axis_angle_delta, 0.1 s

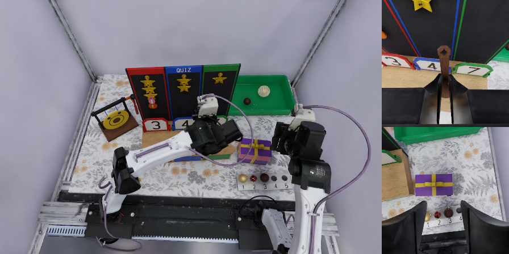R 227 -331 303, 81 -9 -57, -11 -99 0, 54. L 313 -43 291, 93 22 -31, 23 -97 0, 10. Camera -148 -20 999, 51 1 -86, 4 -100 1

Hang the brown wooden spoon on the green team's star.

right position: 0.0 0.0 0.0; gripper: 5.5
left position: 2.8 -6.5 4.9; rotation: 0.22 -0.90 -0.37 13.0; gripper: 0.0
